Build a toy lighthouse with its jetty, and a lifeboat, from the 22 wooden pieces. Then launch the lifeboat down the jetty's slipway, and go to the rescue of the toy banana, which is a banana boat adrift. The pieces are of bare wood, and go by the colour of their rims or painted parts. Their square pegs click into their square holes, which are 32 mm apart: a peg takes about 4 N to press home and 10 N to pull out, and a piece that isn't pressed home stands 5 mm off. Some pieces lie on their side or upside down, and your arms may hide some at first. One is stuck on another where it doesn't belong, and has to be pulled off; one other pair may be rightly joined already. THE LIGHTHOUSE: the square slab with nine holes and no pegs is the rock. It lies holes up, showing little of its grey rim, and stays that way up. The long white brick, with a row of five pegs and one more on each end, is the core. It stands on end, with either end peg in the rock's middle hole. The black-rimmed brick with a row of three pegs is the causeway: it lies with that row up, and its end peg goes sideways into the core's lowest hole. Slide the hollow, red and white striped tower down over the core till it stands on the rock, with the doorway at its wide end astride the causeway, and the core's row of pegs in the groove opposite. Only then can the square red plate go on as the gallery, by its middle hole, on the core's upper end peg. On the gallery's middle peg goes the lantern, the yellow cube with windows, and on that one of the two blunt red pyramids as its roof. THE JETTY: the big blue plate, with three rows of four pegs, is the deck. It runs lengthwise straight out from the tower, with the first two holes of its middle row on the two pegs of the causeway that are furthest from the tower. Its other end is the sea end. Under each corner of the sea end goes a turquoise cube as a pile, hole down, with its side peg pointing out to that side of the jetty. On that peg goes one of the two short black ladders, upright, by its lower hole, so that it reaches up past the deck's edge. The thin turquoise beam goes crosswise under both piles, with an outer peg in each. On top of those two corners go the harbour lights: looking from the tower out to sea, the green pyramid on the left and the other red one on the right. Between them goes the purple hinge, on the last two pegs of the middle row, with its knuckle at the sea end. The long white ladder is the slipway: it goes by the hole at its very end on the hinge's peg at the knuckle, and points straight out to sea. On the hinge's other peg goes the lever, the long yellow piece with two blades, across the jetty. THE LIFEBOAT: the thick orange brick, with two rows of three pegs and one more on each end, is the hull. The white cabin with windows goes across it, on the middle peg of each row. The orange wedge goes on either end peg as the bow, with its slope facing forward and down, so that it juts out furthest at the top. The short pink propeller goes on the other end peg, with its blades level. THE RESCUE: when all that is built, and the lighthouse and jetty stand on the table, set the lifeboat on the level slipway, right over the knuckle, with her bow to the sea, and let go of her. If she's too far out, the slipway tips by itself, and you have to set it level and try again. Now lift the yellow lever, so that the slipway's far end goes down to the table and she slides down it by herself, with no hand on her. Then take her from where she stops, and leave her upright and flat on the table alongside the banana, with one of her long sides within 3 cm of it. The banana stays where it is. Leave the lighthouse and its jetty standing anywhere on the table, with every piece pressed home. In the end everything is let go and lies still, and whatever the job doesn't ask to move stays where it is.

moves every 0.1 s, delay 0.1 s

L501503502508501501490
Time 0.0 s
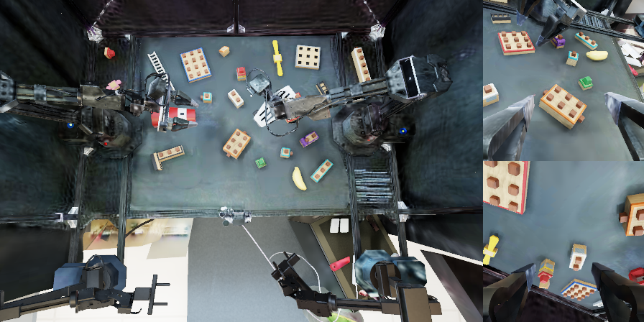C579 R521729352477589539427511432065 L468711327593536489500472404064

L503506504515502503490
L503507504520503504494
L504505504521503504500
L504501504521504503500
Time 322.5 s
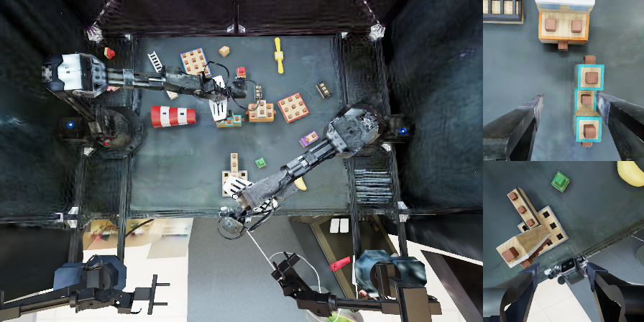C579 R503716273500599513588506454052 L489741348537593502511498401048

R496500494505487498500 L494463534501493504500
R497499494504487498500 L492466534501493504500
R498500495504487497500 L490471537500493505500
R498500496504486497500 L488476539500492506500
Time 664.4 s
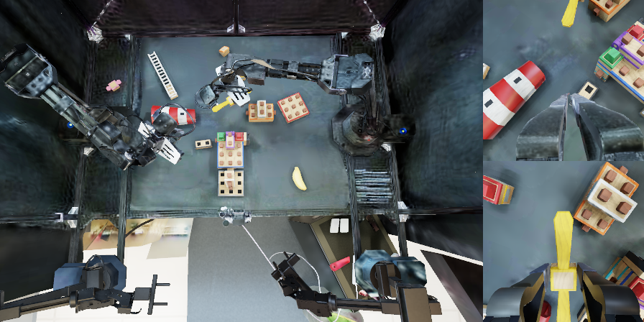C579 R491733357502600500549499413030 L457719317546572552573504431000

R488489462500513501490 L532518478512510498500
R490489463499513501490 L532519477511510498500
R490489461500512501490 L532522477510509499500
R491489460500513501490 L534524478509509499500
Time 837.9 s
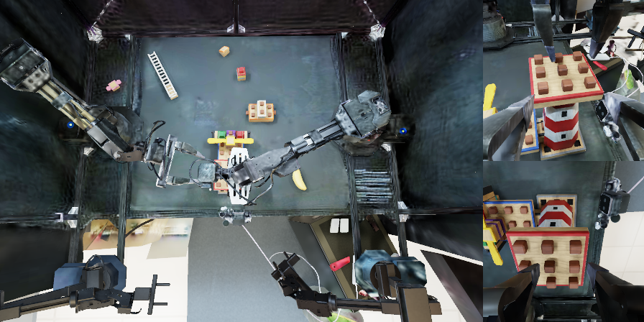C579 R491709284475597501499501400054 L472708283593528478480492402064

R502457516497507506500 L503496496
R499465530497513506500 L503497496
R497475541498518505500 L504496496
R496479536498515504500 L503497496
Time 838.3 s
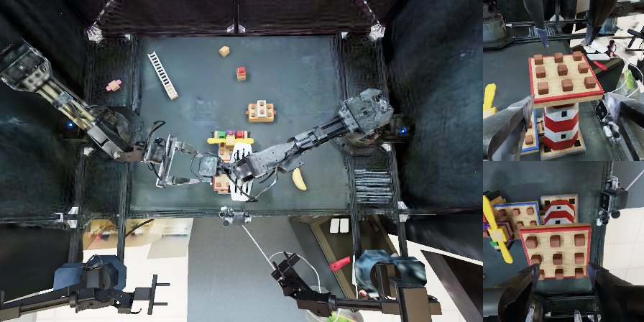C579 R492704290475597503488500401054 L472708283593528478480492402064

R497484539499516504500 L503496496
R500485540499517504500 L503497496
R501484532499513504500 L503496496
R501484538499515504500 L503496496
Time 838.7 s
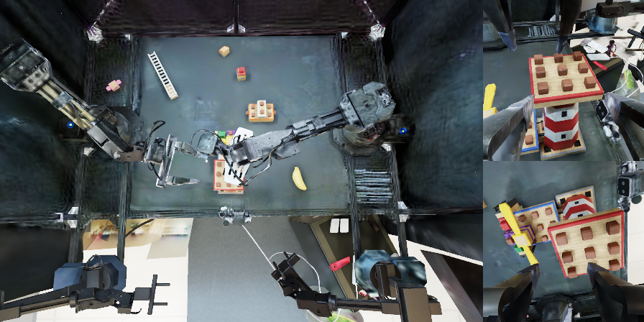C579 R491706301478597507471500404054 L472708283593528478480492402064

R502485540499517504500 L503497496
R502485532499513504500 L503497497
R502485537499515505500 L503497496
R504486539499517505500 L503496496
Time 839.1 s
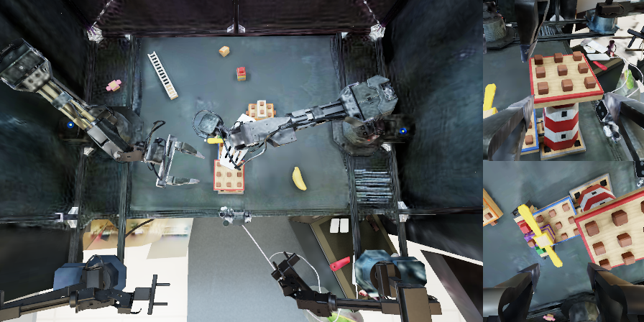C579 R492707311480597510456500410054 L472708283593528478480493402064

R503485532500513505500 L503498496
R504486537500515505500 L503496496
R507488538500517505500 L503497496
R506486532500514505500 L503496496
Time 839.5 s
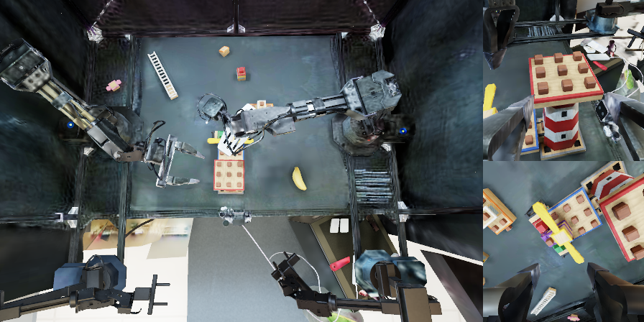C579 R494709321482597513440500420054 L472708283593528478480493402064

R506489536500514504500 L503497496
R509493537500517504500 L503496496
R507491530500513505500 L503496496
R509492534501514505500 L503497496
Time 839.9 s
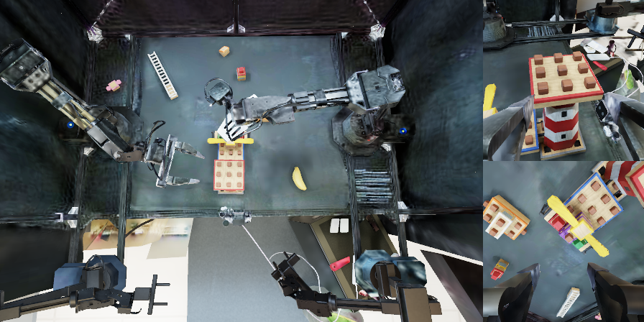C579 R497711331485598516428500431054 L472708283593528478480493402064

R512497535501516504500 L503498496
R510495530501514504500 L503498496
R511497534501515504500 L503497497
R514498535501516505500 L503496496
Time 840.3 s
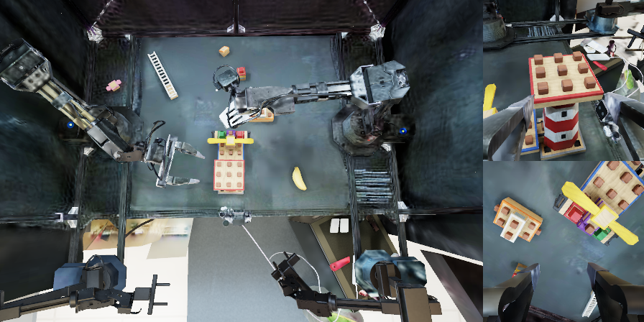C579 R501715339488597519418500443054 L472708283593528478480493402064

R511497531501513504500 L503496496
R513498533501515504500 L503496496
R517502532501516504500 L503497495
R514498529502514505500 L503497496
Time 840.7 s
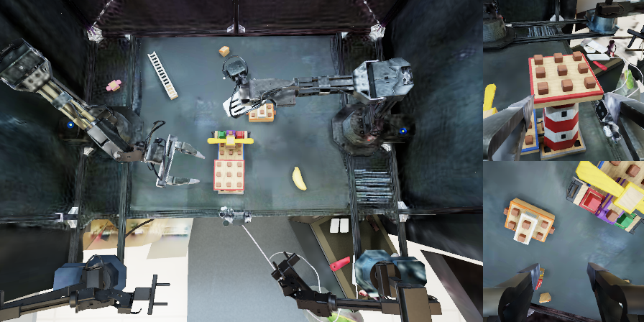C579 R506720348491598520409500459054 L472708283593528478480493402064

R516499530502514505500 L503497496
R519502532502516504500 L503498496
R517500528502514504500 L503497496
R519501529502515504500 L503496496
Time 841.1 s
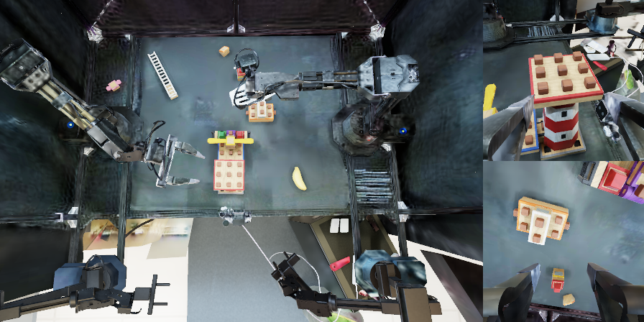C579 R512725356494597522403500475054 L472708283593528478480493402064

R522503529502516504500 L503497496
R519502526502513503500 L503497496
R516507525502511503500 L503496496
R515516523502510502500 L503497496
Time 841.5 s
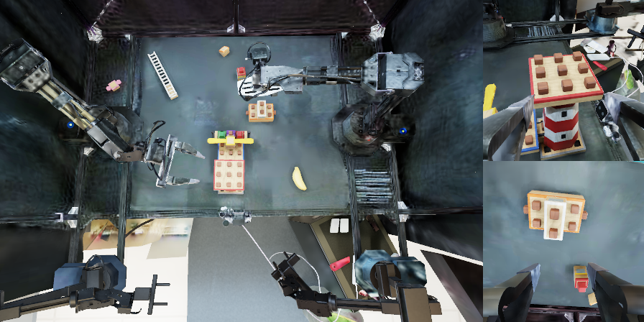C579 R518730363498597523401500490054 L472708283593528478480493402064

R513519521502509502500 L503497496
R509508517502506502500 L503497495
R504500510501503502500 L503497496
R501496507 L504481497497501497490
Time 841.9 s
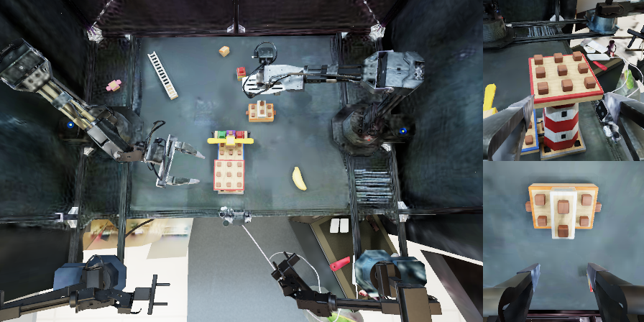C579 R522735367499597524400500497054 L472708283593528478480493402064

R500494506 L505466498495502494490
R500494506 L507454499492502492493
R500494506 L506462499494502493500
R500494506 L505461500494502493500
